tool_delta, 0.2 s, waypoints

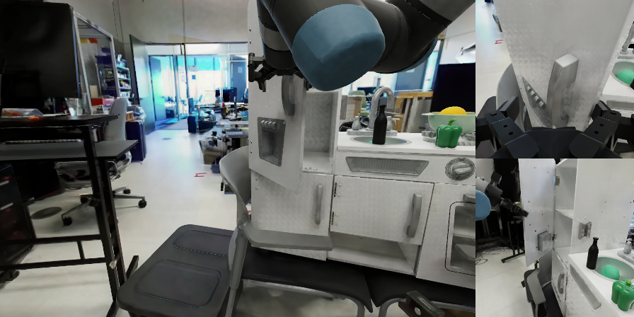R 105 -25 531, 19 50 85, 98 0 -21, 85. Camera 133, -1 25 97, 100 2 0

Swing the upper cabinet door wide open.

R490468483504500497501
